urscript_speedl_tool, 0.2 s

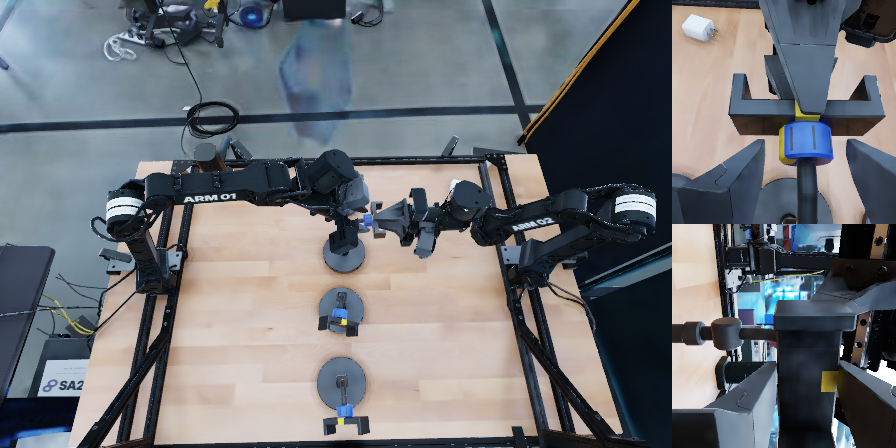R 90 718 344, -100 0 -4, 0 -100 0, 30. L 58 714 343, 71 71 0, 6 -5 -100, 43. Camera 923, 0 91 42, 100 0 0

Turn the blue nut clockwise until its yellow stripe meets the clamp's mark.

speedl(in_tool([0.000, 0.000, 0.000, 0.00, 0.00, 0.00]), a=5) # right
rq_move(196) # right
speedl(in_tool([-0.002, 0.003, 0.001, -0.02, -0.02, -0.05]), a=5) # left
rq_move(114) # left
